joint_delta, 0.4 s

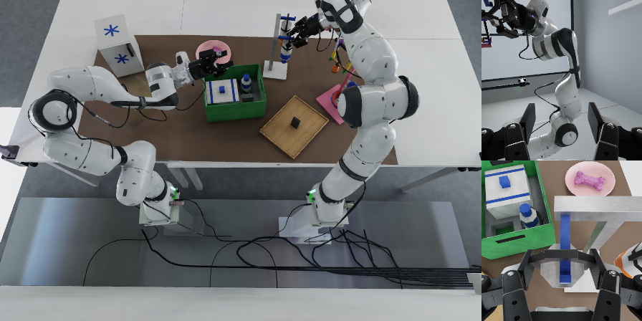R joints 37 8 -35 -103 54 109 -99, 618 -197 288, 8 71 -70, 99 -12 -1, 62. L joints -101 -43 75 -143 -99 122 60, 434 67 372, 10 -92 38, -4 37 93, 61. Camera -310 20 1193, 36 -1 -93, 1 -100 1

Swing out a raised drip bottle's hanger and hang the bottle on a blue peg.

R499518506497517512495460 L500500500500500500500499
